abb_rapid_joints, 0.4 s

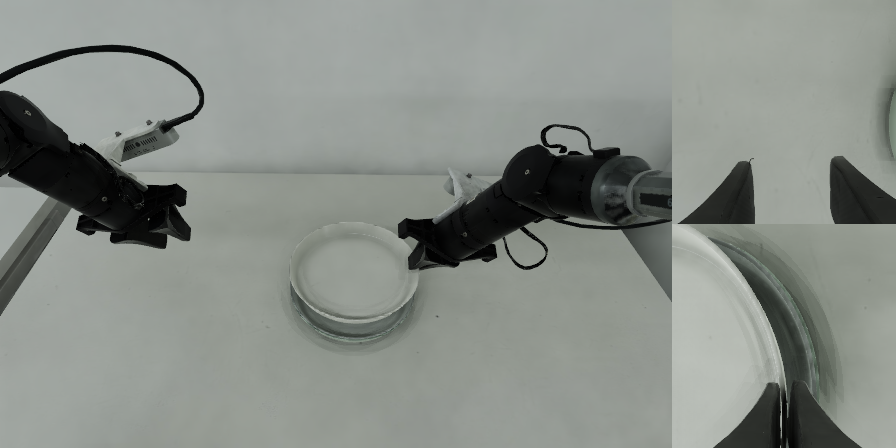R joints 18 111 -72 33 36 -6, 399 -95 70, 26 40 -88, 6 -91 -40, 2. L joints 5 100 -72 -33 53 20, 396 242 125, 30 -37 -88, -3 -92 38, 30. Camera 9 33 523, 72 -2 -70, 0 -100 2
T_ROB_R: MoveAbsJ [17.9,110.7,-72.5,33.2,36.4,-6.0], vmax, fine, tool0;
T_ROB_R: g_MoveTo 2.1;
T_ROB_L: MoveAbsJ [5.0,100.5,-72.0,-33.3,53.2,19.6], vmax, fine, tool0;
T_ROB_L: g_MoveTo 30.1;

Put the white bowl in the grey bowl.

T_ROB_R: MoveAbsJ [18.7,111.6,-71.8,31.7,34.0,-5.5], vmax, fine, tool0;
T_ROB_R: g_MoveTo 0.0;
T_ROB_L: g_MoveTo 31.1;
